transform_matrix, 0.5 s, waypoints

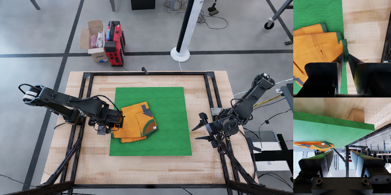R -112 -246 152, -20 80 -57, -97 -26 -2, 40. L -54 224 126, -7 -4 -100, 8 100 -5, 12. Camera -259 9 931, 42 1 -91, 0 -100 -1
right matrix: 0.159 -0.967 -0.200 -0.112 -0.548 -0.255 0.797 -0.246 -0.822 -0.017 -0.570 0.152; gripper: 0.040
left matrix: -0.994 0.081 -0.071 -0.054 0.084 0.996 -0.040 0.224 0.068 -0.046 -0.997 0.126; gripper: 0.012

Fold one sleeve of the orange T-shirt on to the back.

left matrix: -0.993 0.091 -0.077 -0.053 0.095 0.994 -0.051 0.219 0.072 -0.058 -0.996 0.142; gripper: 0.000
